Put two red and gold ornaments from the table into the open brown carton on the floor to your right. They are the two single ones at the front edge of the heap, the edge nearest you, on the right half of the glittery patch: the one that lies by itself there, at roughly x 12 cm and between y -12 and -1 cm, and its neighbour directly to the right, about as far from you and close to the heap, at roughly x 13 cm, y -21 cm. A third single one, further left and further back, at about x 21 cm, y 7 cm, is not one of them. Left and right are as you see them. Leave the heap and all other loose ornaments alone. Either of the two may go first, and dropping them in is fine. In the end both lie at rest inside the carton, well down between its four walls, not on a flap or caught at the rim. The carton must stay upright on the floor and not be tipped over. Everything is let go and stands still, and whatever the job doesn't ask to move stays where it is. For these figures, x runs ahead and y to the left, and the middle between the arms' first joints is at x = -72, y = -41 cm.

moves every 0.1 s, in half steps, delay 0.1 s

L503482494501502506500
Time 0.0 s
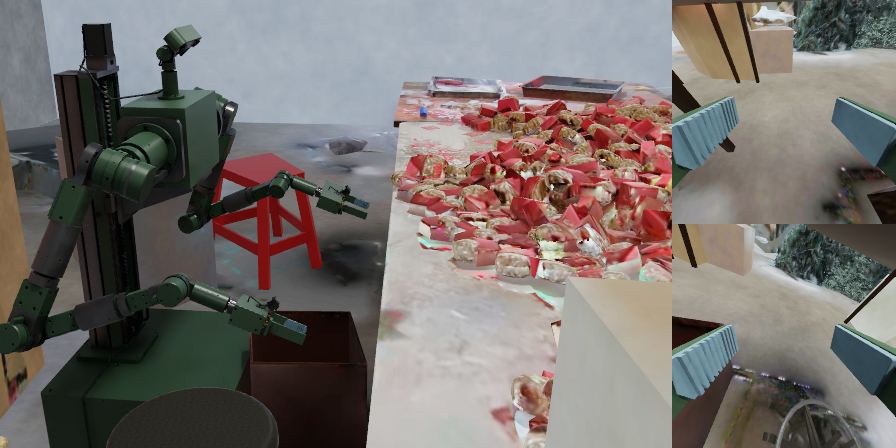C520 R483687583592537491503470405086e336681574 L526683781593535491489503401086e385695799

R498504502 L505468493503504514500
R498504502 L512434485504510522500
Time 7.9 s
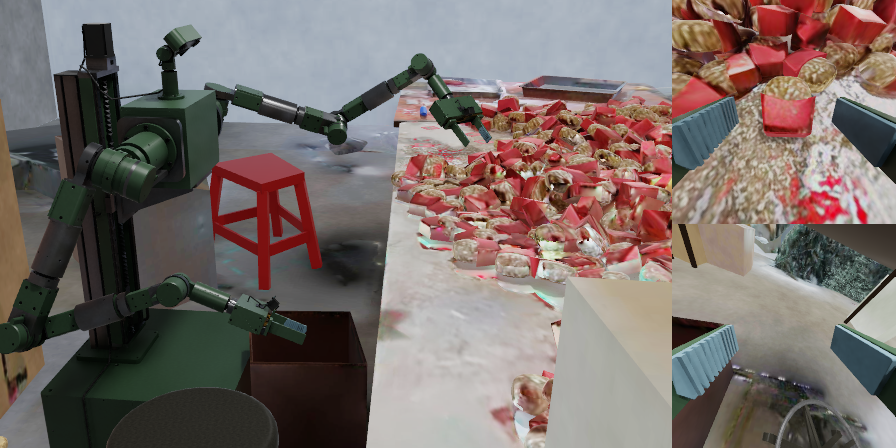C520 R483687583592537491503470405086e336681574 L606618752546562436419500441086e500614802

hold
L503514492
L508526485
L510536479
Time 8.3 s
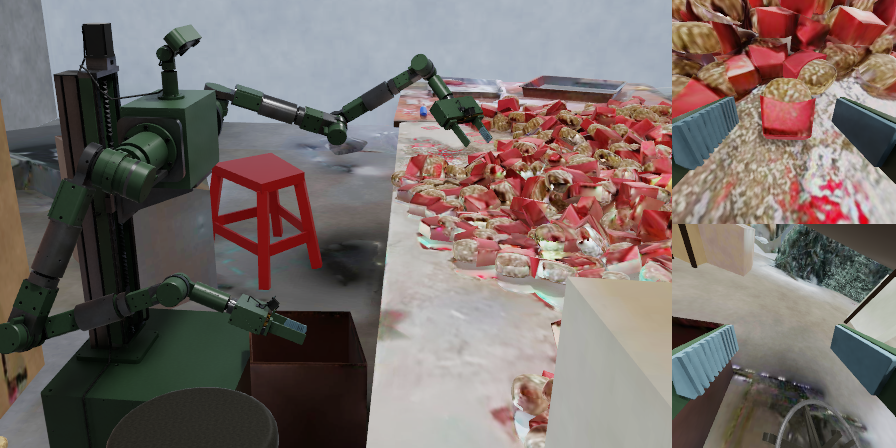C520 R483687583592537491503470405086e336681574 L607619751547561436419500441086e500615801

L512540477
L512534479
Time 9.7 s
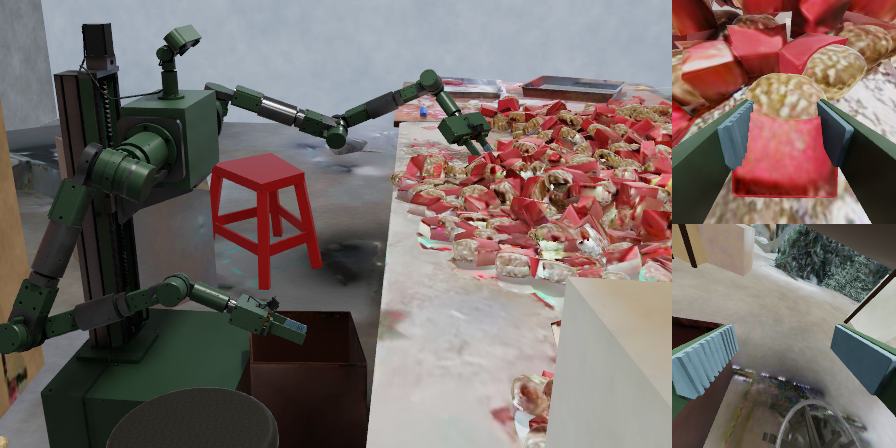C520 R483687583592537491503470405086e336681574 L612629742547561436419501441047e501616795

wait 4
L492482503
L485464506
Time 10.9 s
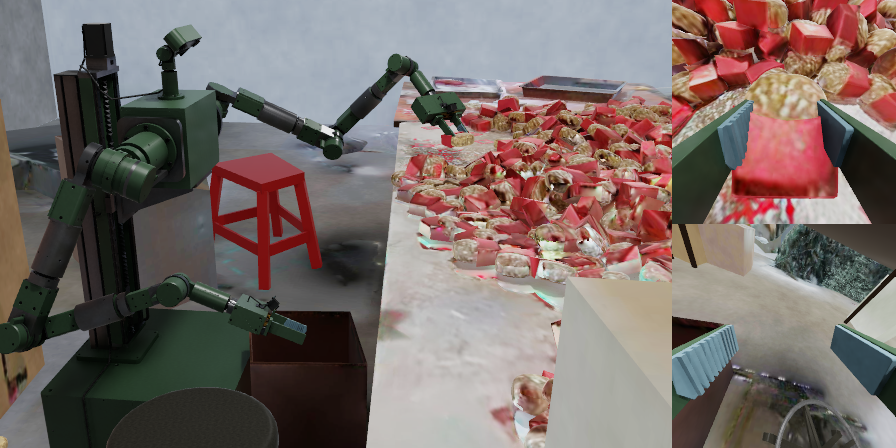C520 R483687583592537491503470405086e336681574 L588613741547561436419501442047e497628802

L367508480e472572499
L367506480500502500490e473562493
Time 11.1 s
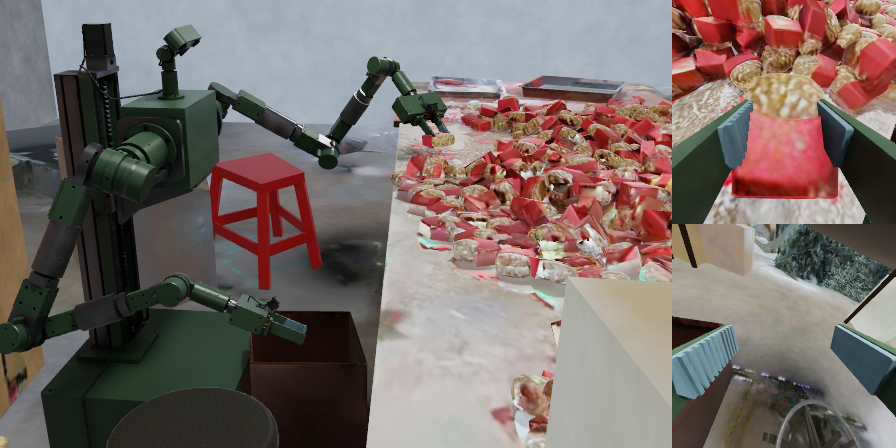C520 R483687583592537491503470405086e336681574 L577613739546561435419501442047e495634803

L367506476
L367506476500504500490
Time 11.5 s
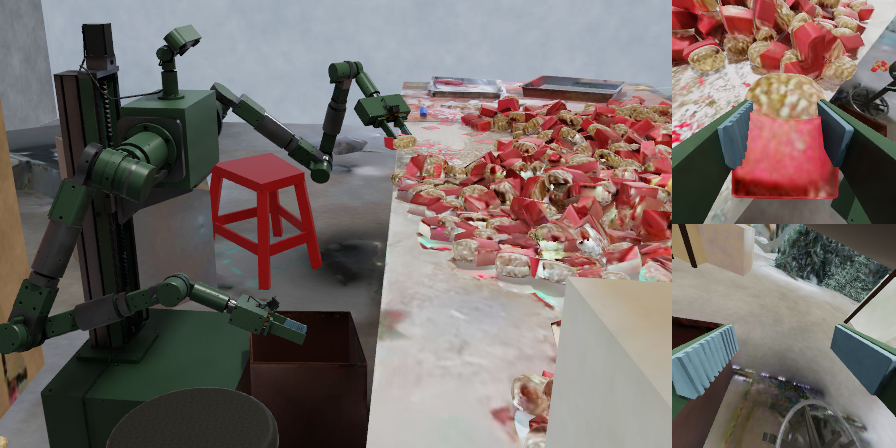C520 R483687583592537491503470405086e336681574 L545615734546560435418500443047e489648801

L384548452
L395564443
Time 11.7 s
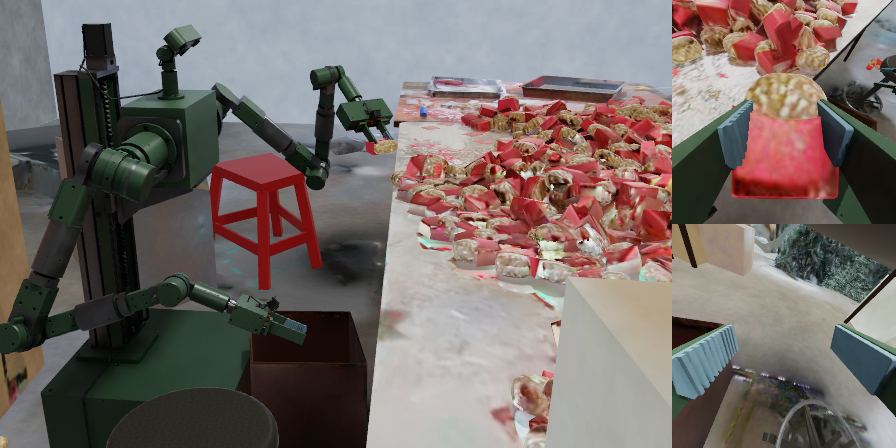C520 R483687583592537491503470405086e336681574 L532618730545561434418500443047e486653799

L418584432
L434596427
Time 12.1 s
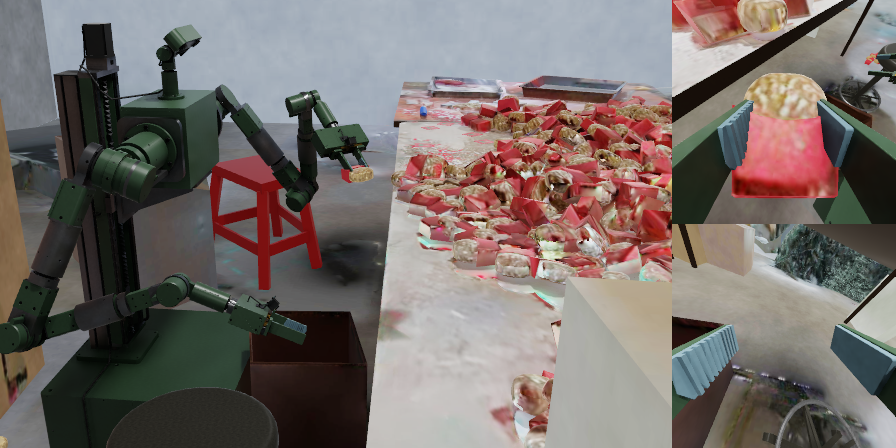C520 R483687583592537491503470405086e336681574 L516636716545561435418501443047e474669791

L464612423
L466612423
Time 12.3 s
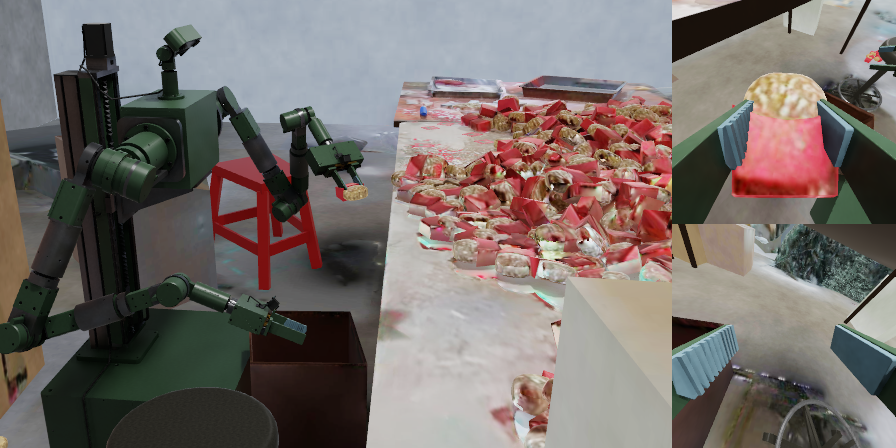C520 R483687583592537491503470405086e336681574 L512647708545561435417501444047e465678788

L466612423
L464610423
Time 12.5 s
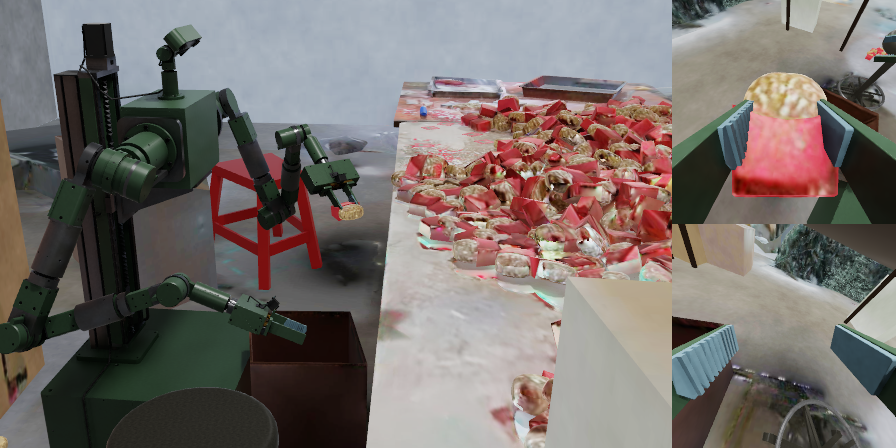C520 R483687583592537491503470405086e336681574 L509659700545561435417501444047e454685785

L464610423
L466610423
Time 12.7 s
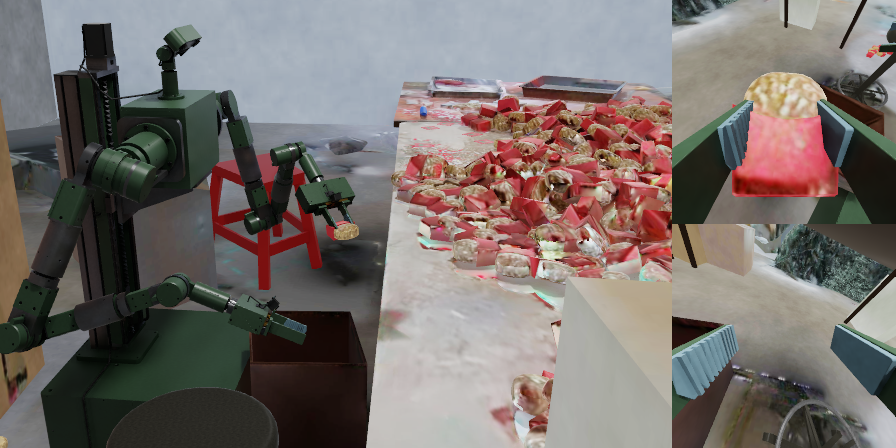C520 R483687583592537491503470405086e336681574 L506670692545561435417501444047e444690783

L466610423
L464610425
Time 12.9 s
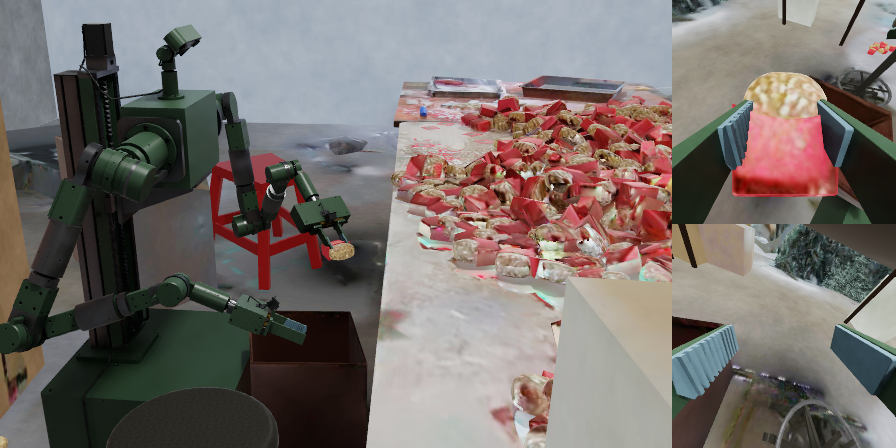C520 R483687583592537491503470405086e336681574 L503682683545561435417500444047e435694782

L464610425
L466608425e411514455
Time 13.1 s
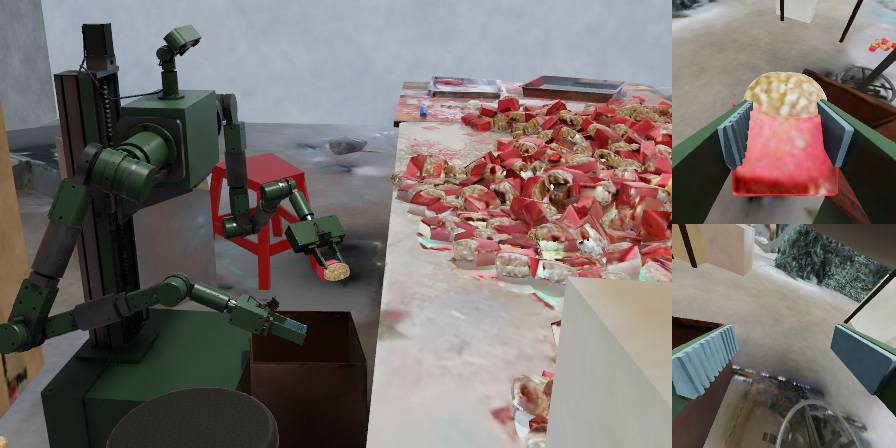C520 R483687583592537491503470405086e336681574 L499693675545561435417500444047e427696779

L471590435e420510450
L474574446
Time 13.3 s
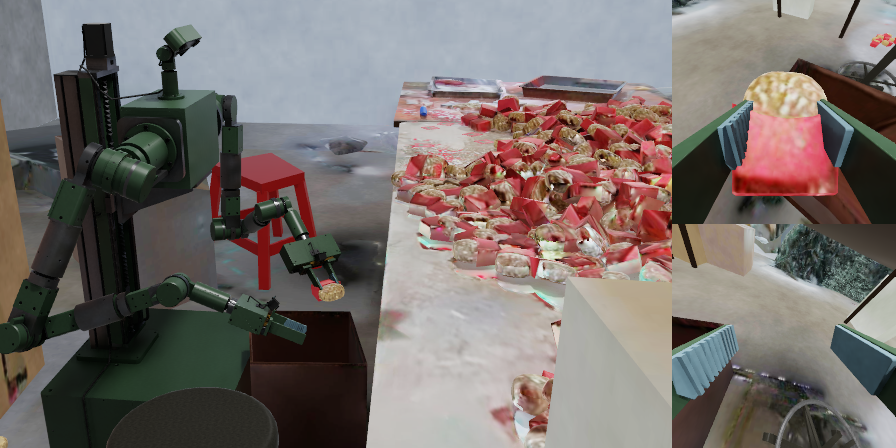C520 R483687583592537491503470405086e336681574 L497702669545561434417501444047e421697776

L484550463
L488534477
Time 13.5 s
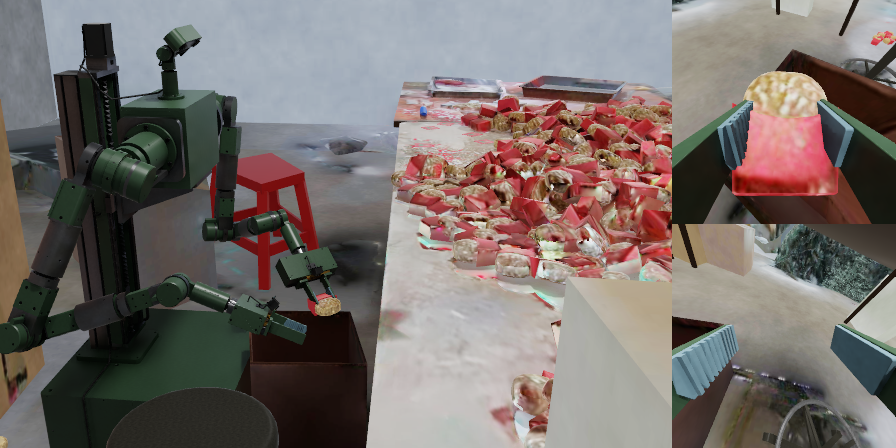C520 R483687583592537491503470405086e336681574 L494711663544561435417500444047e414698772

L495514488500502500540e478500482
L498504496500502500540e484500486
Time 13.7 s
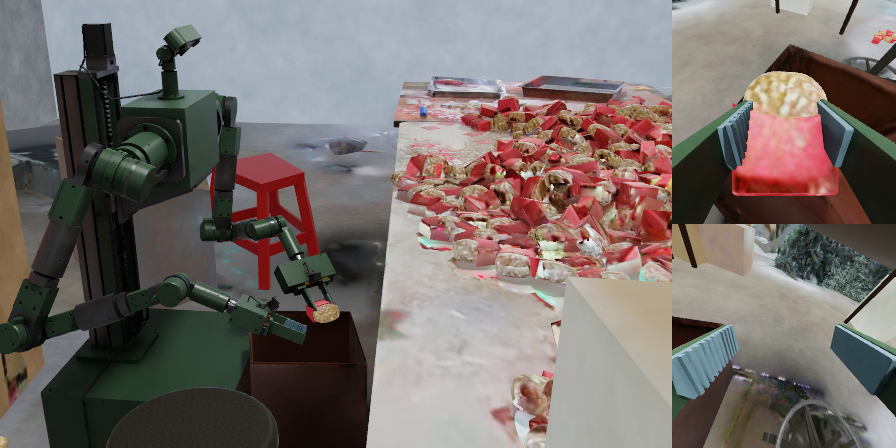C520 R483687583592537491503470405086e336681574 L493713661544561435417500444047e413698771

L500498500498500502533
L500500500500500500513
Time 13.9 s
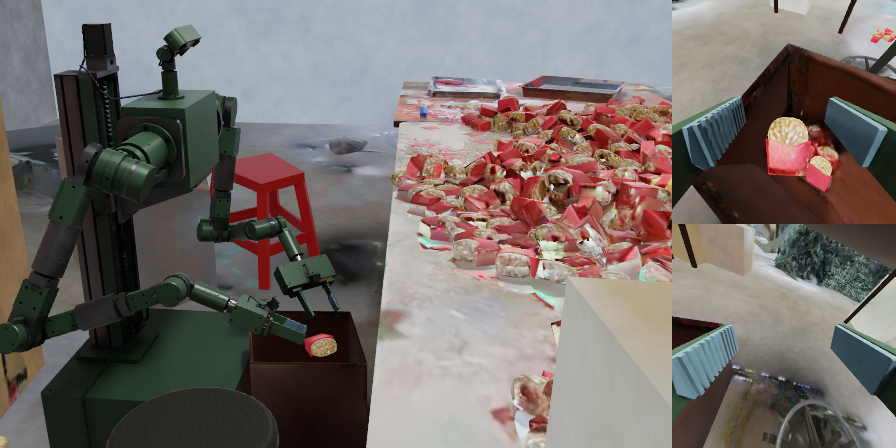C520 R483687583592537491503470405086e336681574 L493714661544561434417501445073e411698770

hold
hold
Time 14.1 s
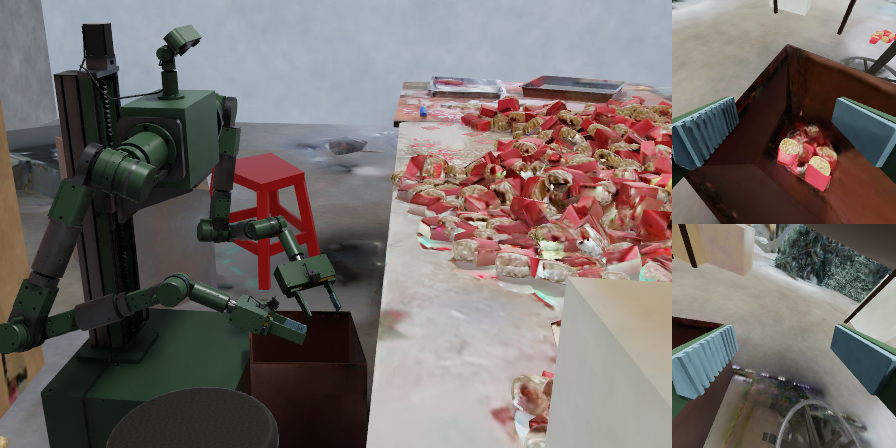C520 R483687583592537491503470405086e336681574 L493714660544561434417500445086e411698770

hold
hold
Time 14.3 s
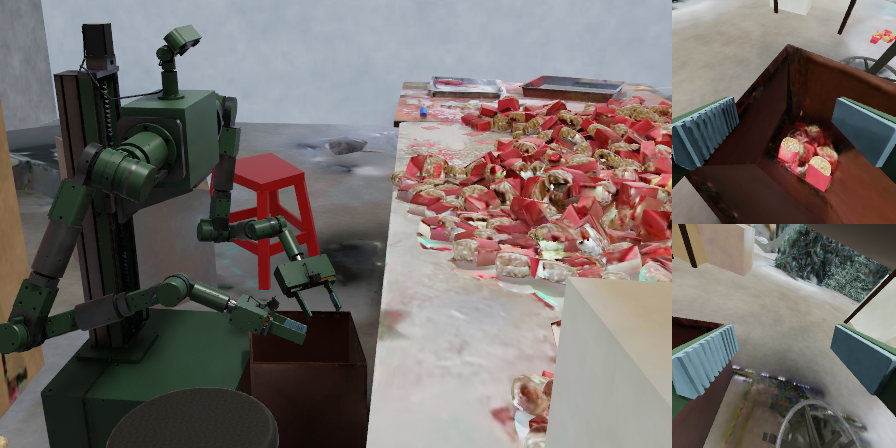C520 R483687583592537491503470405086e336681574 L493714661544561434417500445086e411698770

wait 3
L505484512
L510468521500498500500
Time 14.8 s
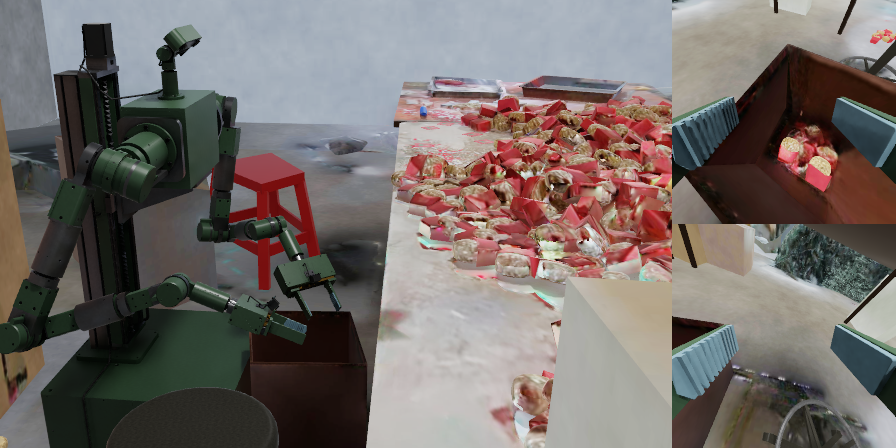C520 R483687583592537491503470405086e336681574 L493714661544561434417500445086e411698770

L518442540500496500500
L524420554500496500500
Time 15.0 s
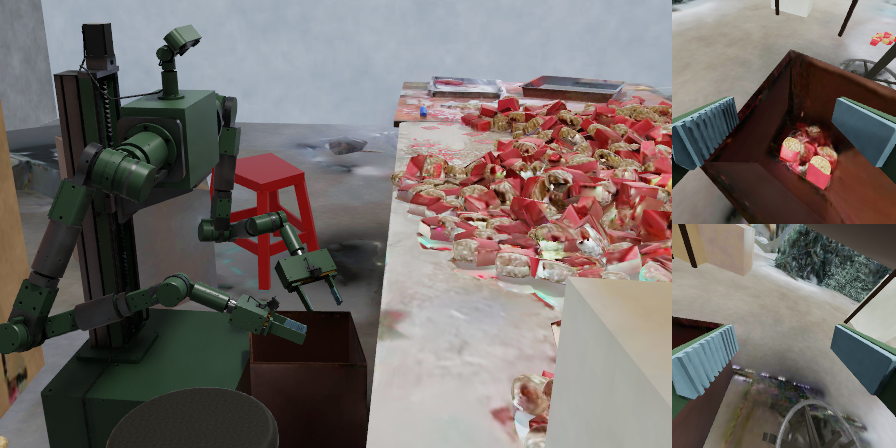C520 R483687583592537491503470405086e336681574 L494708664544561434417500444086e412697770

L529402565500494500500e525496491
L532394571500494500500e535494486
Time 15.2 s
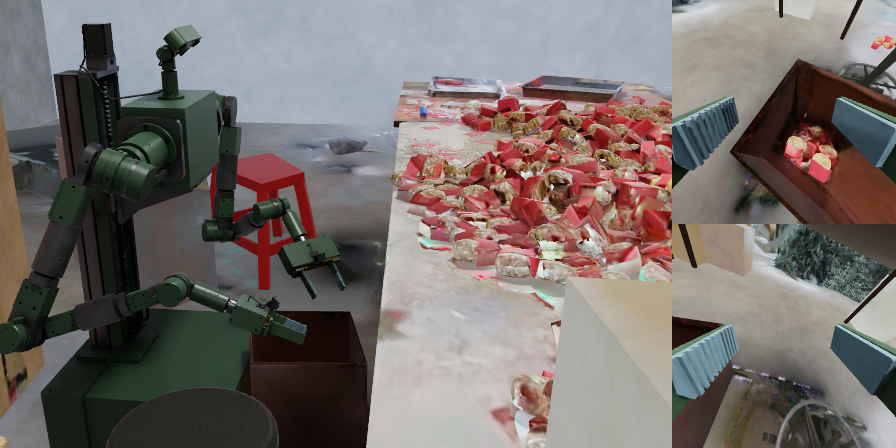C520 R483687583592537491503470405086e336681574 L497700670546561435418500442086e415697771

L534390571498494500500
L534390573500494498500
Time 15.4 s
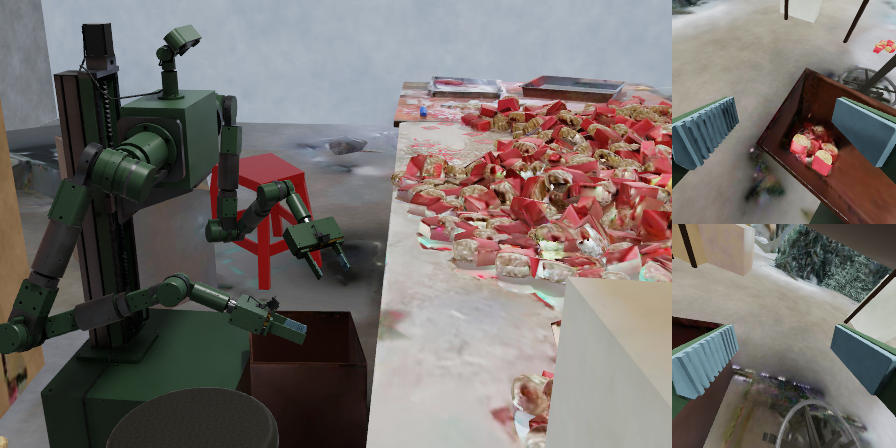C520 R483687583592537491503470405086e336681574 L499691676547561436419500441086e418697770

L534390573500494498500
L534390571500494500500
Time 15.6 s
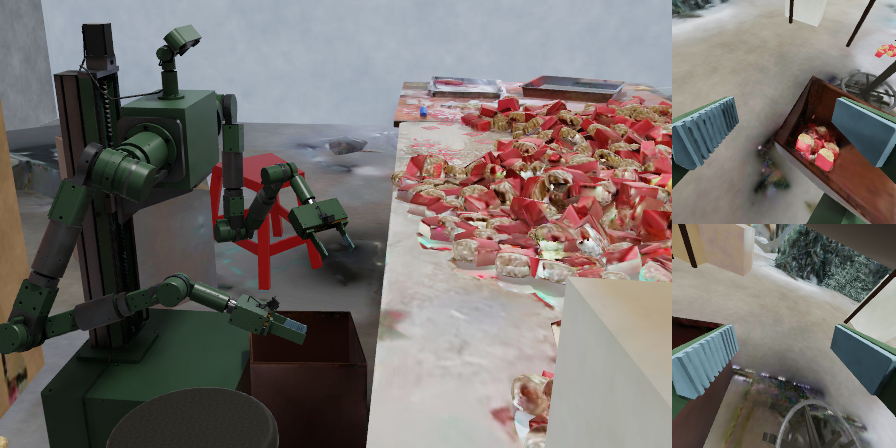C520 R483687583592537491503470405086e336681574 L503680684548561437421500439086e425695769

L534388571500494500500
L534386571500494498500
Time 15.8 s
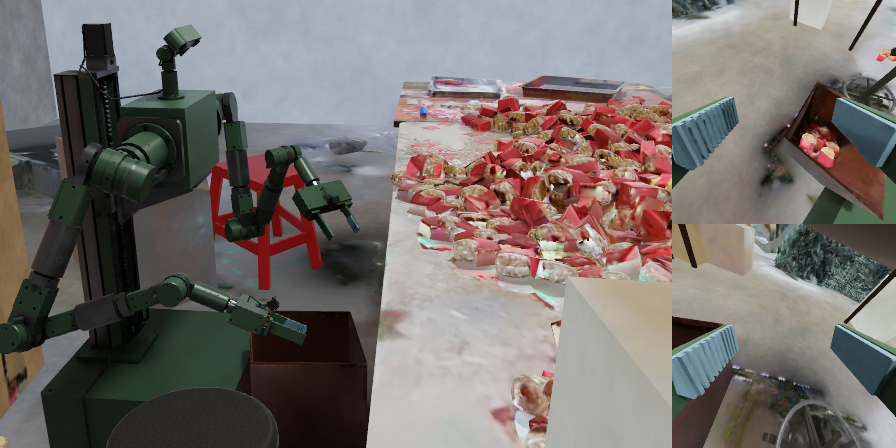C520 R483687583592537491503470405086e336681574 L507666694550562439422500437086e437691766

L534388571500494498500e619442500
L534388573500494498500e624430509
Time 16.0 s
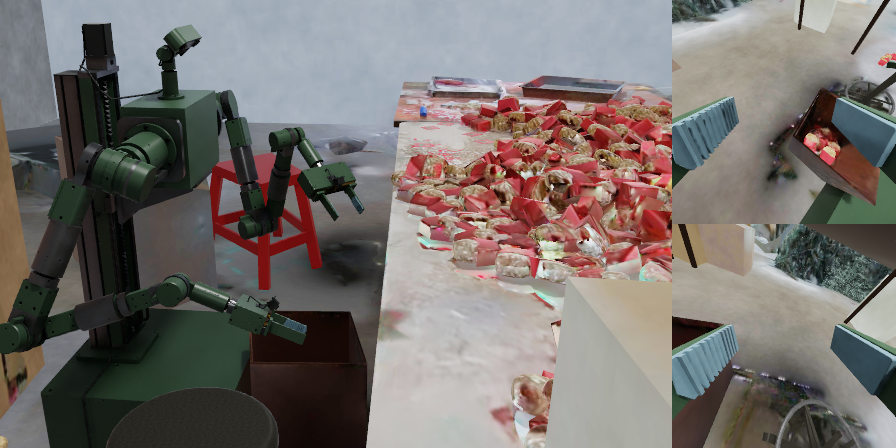C520 R483687583592537491503470405086e336681574 L510654701551562440424500435086e448686765

L538386574500494498500
L538386572500494498500
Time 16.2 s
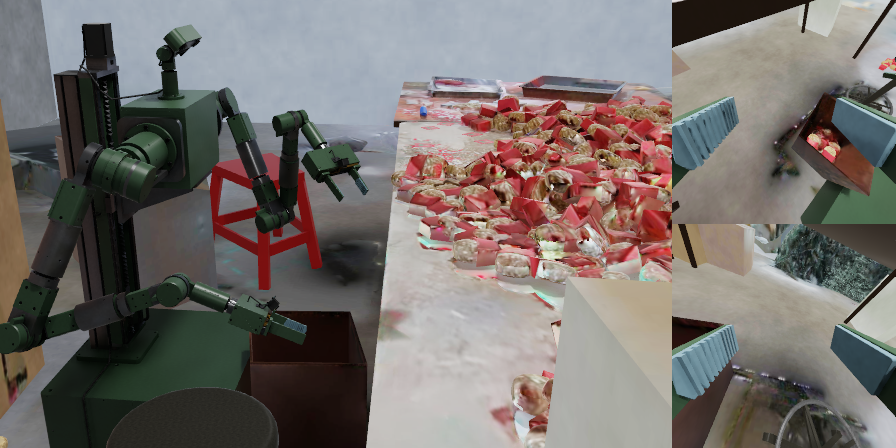C520 R483687583592537491503470405086e336681574 L514643709552562441425500433086e460679765

L550392569500492498500e610406533
L561396566500490498500e603404558
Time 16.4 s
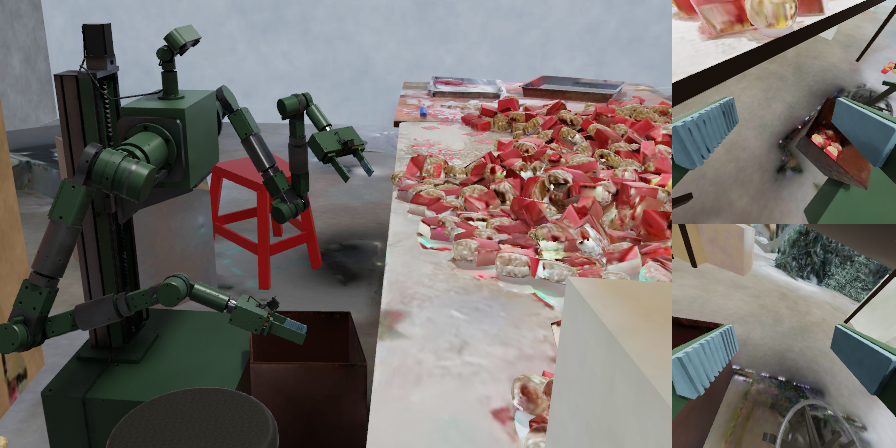C520 R483687583592537491503470405086e336681574 L518632717554562442427499432086e472669766

L587414559502486498500
L606428549500482498500
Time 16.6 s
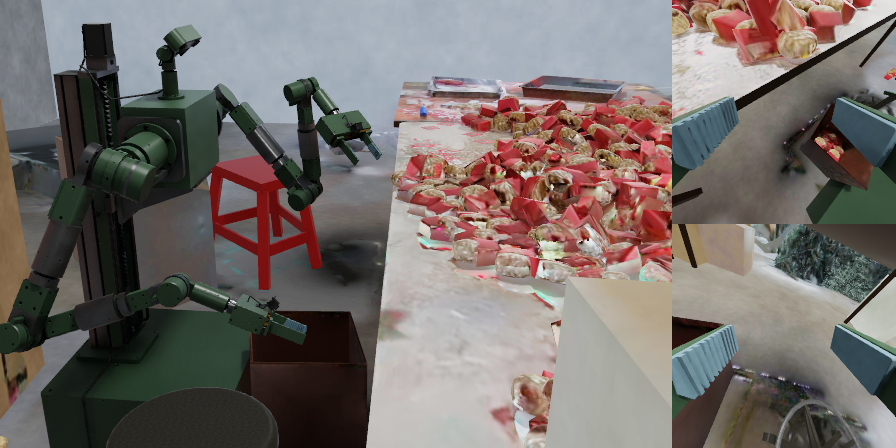C520 R483687583592537491503470405086e336681574 L525622723556562445430500428086e481660771

L620454534500480498500e542446558
L629472523500482498500e532456557
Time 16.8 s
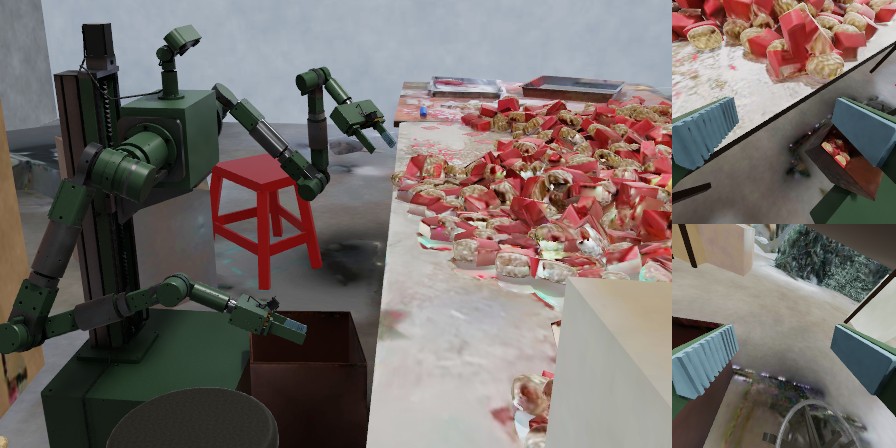C520 R483687583592537491503470405086e336681574 L537616728560561449435500424086e487653775

L632494512502482500500
L633504502500482500500
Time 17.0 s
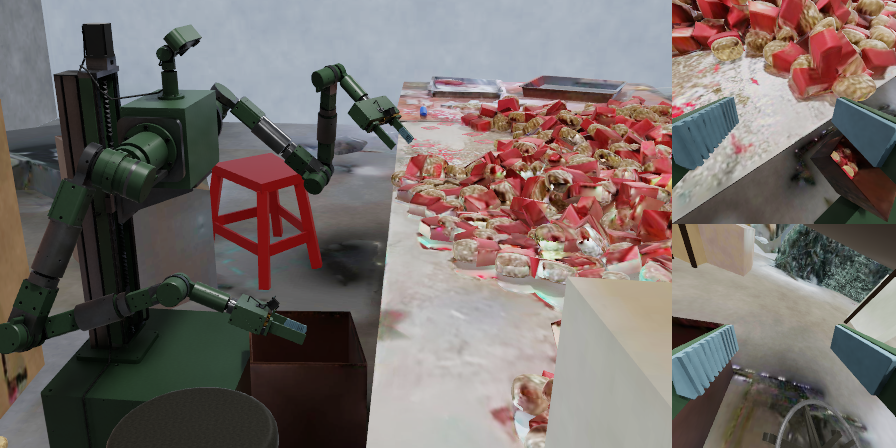C520 R483687583592537491503470405086e336681574 L551614730563561453440500420086e490649781

L633510498500482500500
L633510498500480500500
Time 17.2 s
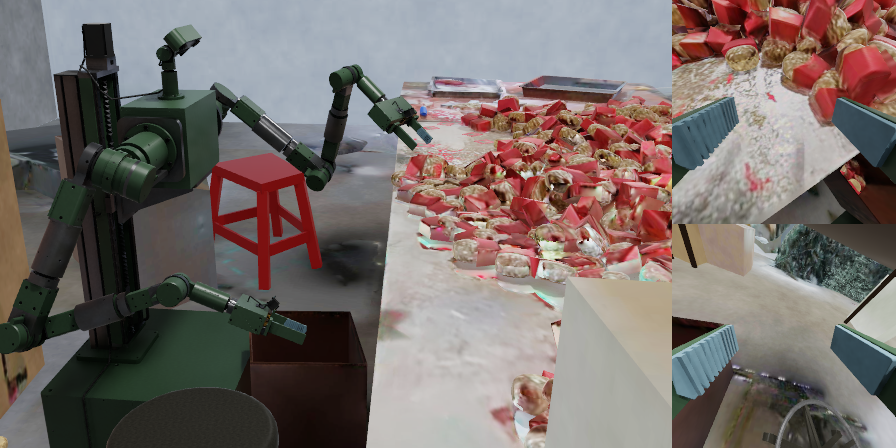C520 R483687583592537491503470405086e336681574 L565615729566561457446500416086e491646781

L632510496500482500500
L630510496500482500500
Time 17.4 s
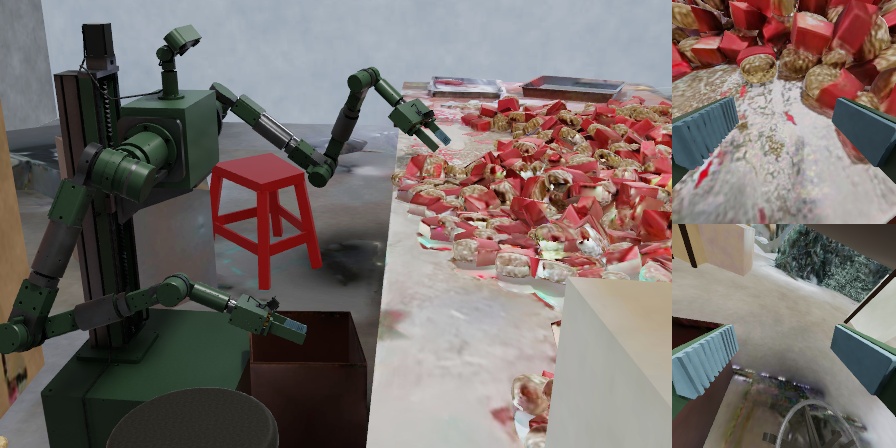C520 R483687583592537491503470405086e336681574 L580616730569562462453500412086e493643780

L610508496502484500500
L590506497500488500500
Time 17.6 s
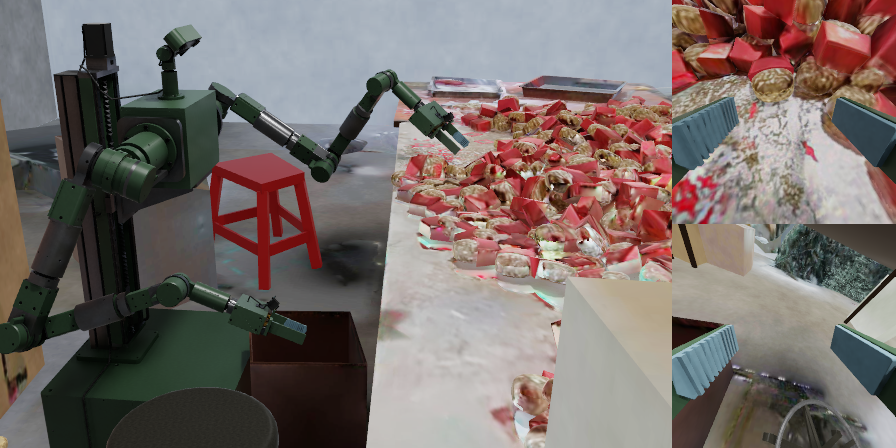C520 R483687583592537491503470405086e336681574 L593618729571562467458500409086e495638778

L562500497500492498500
L540500500500494498500
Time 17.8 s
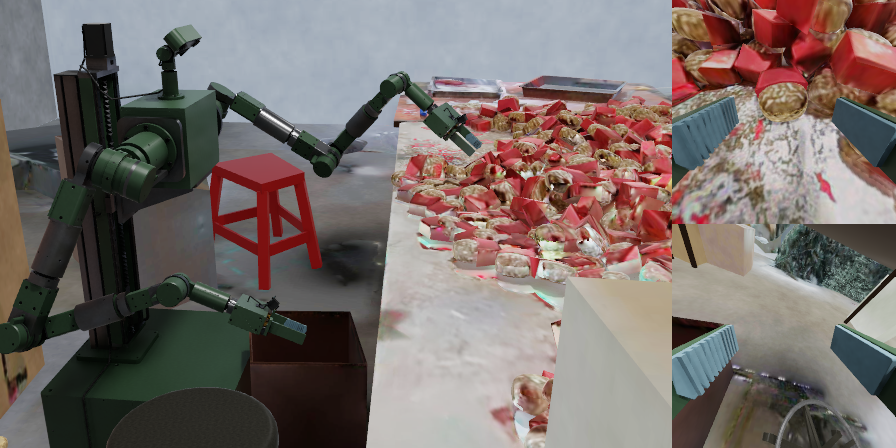C520 R483687583592537491503470405086e336681574 L601619729573562470462500408086e497634776

L518500498
L504500500
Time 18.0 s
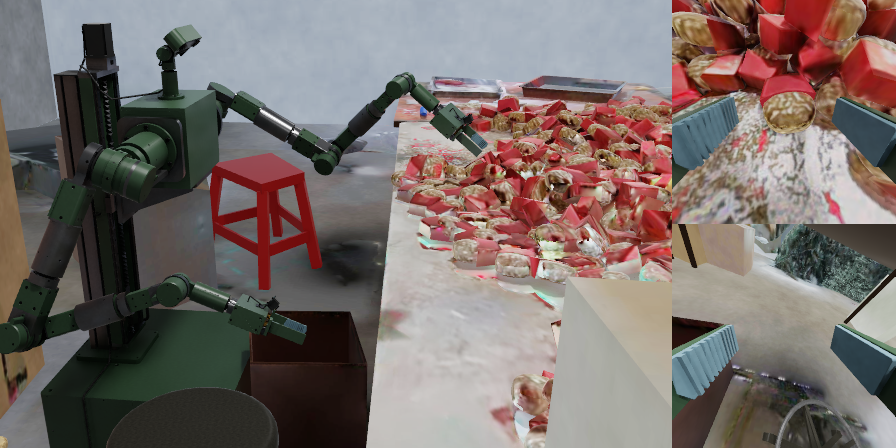C520 R483687583592537491503470405086e336681574 L605619729574561471464500407086e497632775

hold
hold
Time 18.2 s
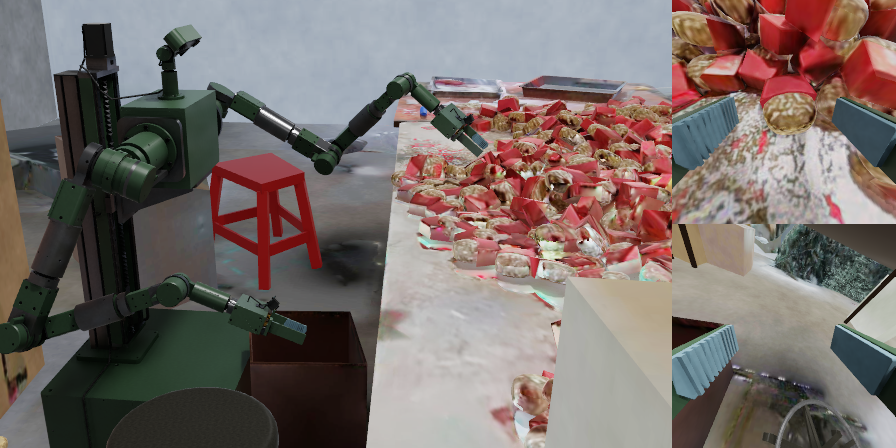C520 R483687583592537491503470405086e336681574 L605619729574561471464500407086e497632775

L508512495
L517526492
L523536490
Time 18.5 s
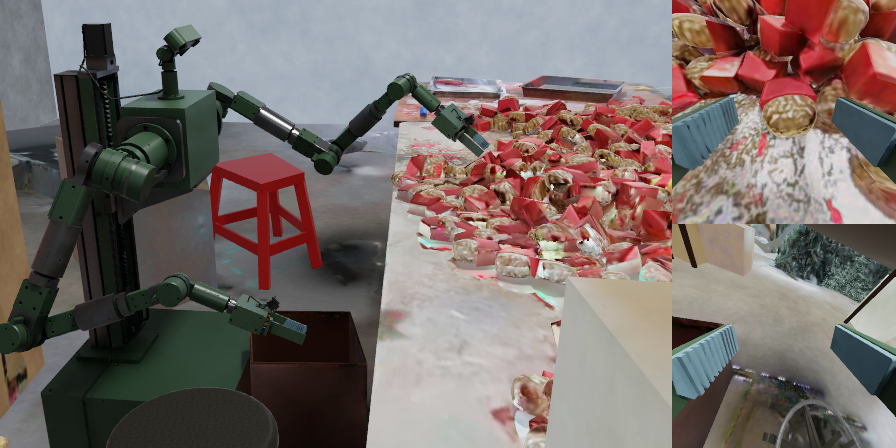C520 R483687583592537491503470405086e336681574 L606620728574561471464500407086e497632775

L525540489
L523534490
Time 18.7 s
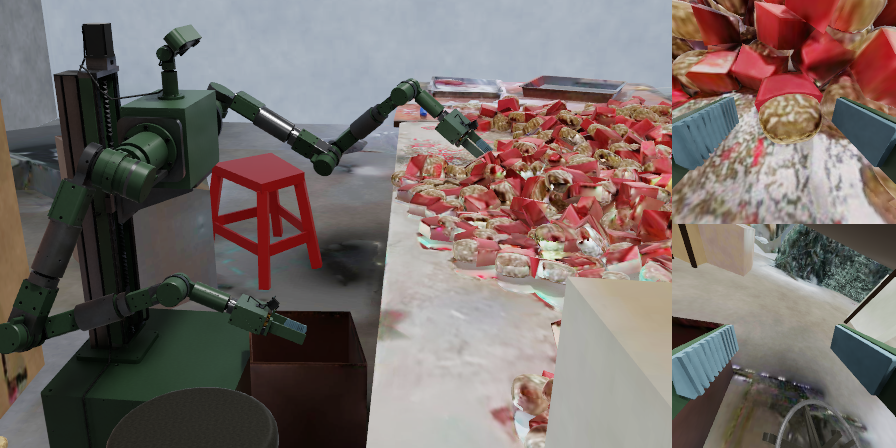C520 R483687583592537491503470405086e336681574 L609623727574561471464500407086e497633774

L519526492
L521518492
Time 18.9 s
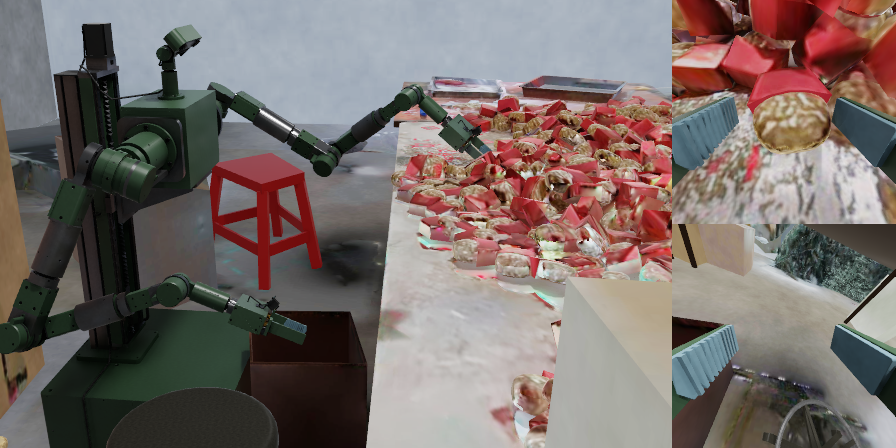C520 R483687583592537491503470405086e336681574 L611627726574561471464500407086e497633774

L523516492
L519508492
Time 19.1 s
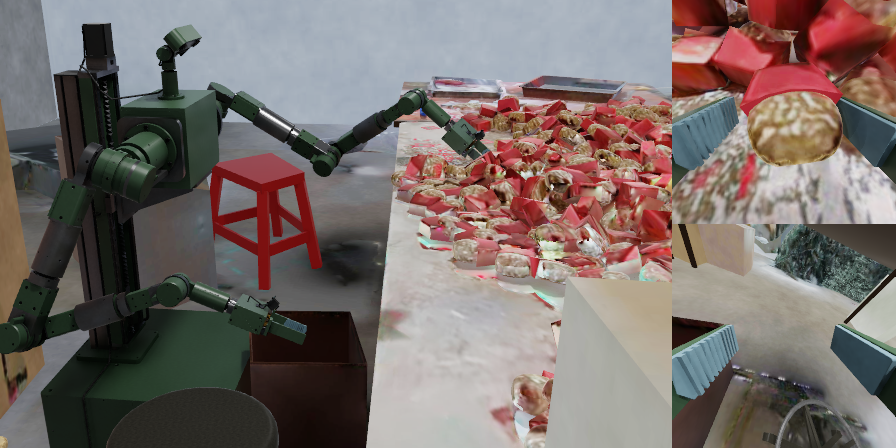C520 R483687583592537491503470405086e336681574 L613629726574561471464500407086e497633773

L514506495
L508502495502500502460
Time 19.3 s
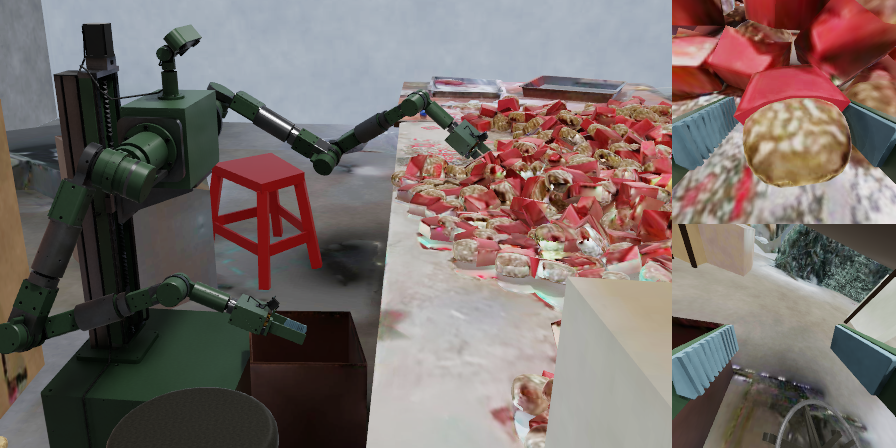C520 R483687583592537491503470405086e336681574 L615630725574561471464500407086e497631772

L502502498502500502460e499496488
L500498500500500500460
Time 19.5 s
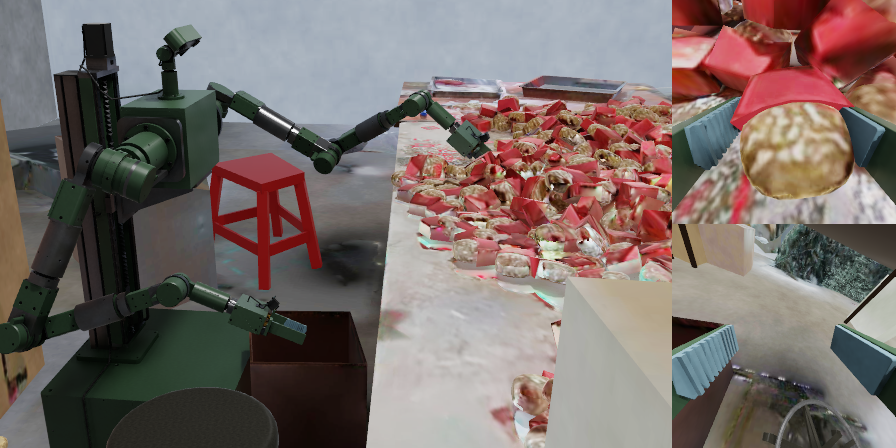C520 R483687583592537491503470405086e336681574 L616630724574562472464500407062e497630772

L500500500500500500460
L500500500500500500460
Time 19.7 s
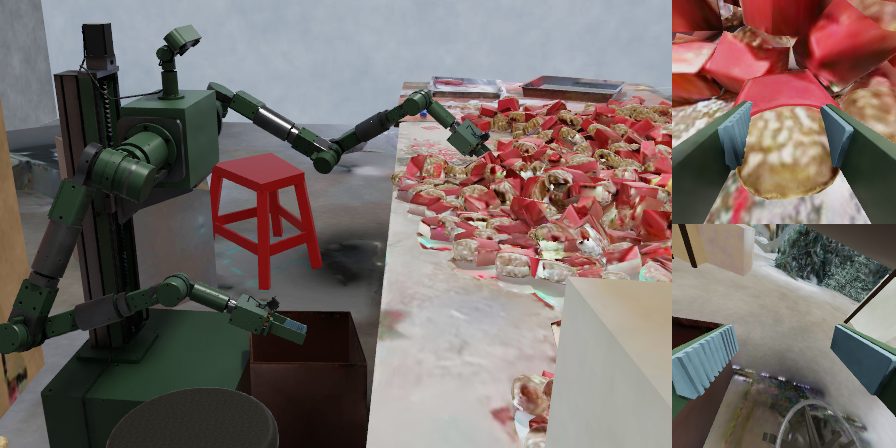C520 R483687583592537491503470405086e336681574 L616630724574561472464500407046e497630771

L500500500500500500460
L500500500500500500460
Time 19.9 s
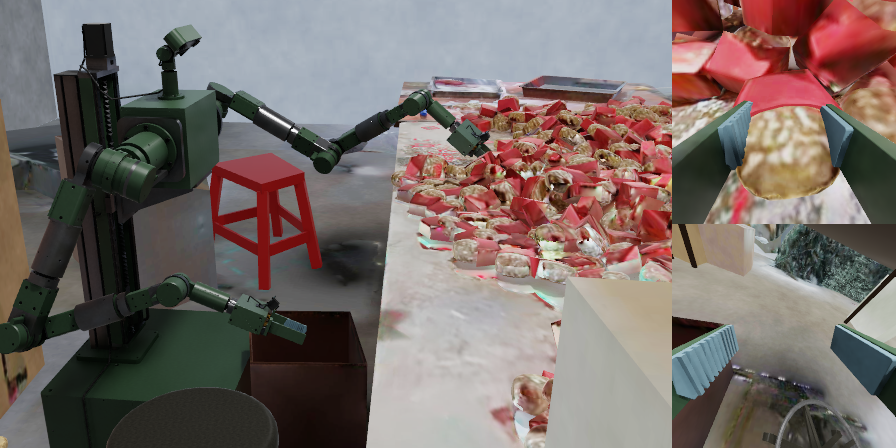C520 R483687583592537491503470405086e336681574 L616630724574561472464500407046e497630771

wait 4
L487494513
L474488525
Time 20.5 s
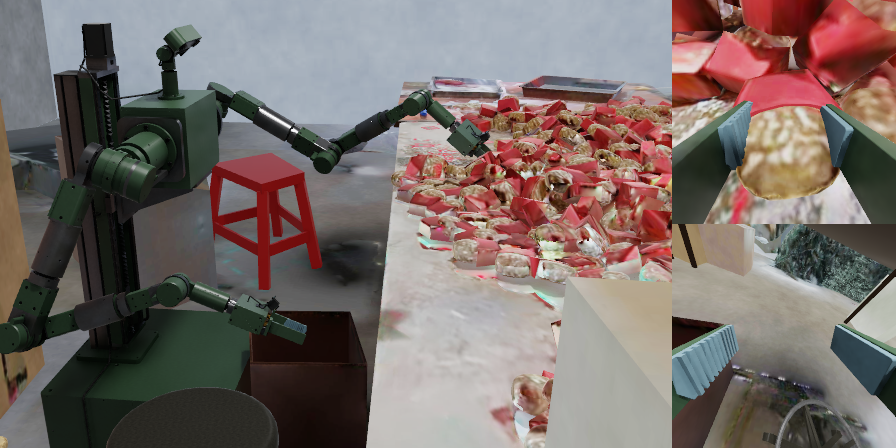C520 R483687583592537491503470405086e336681574 L616629724574561472464500407046e497631771

L463482532
L457474535
